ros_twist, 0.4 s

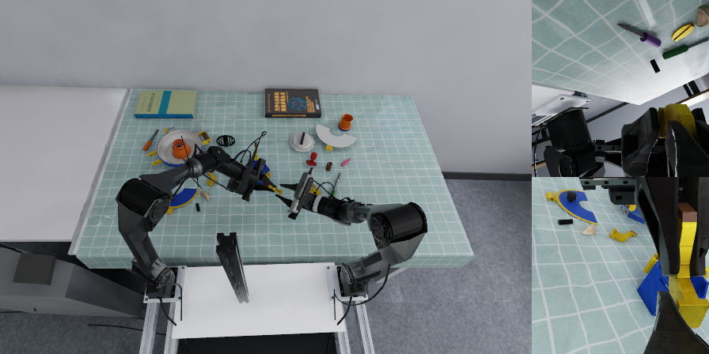R 255 -77 142, 52 80 -31, 84 -40 38, 31. L 263 -40 153, -10 -79 -60, 84 -39 37, 9. Camera -194 -8 968, 52 -2 -85, -1 -100 2

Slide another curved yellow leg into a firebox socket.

right_twist: {linear: {x: -0.025, y: -0.040, z: 0.016}, angular: {x: 0.00, y: 0.00, z: 0.00}}
right_gripper: {position: 0.031}
left_twist: {linear: {x: 0.002, y: 0.003, z: 0.005}, angular: {x: -0.01, y: -0.01, z: 0.00}}
left_gripper: {position: 0.000}
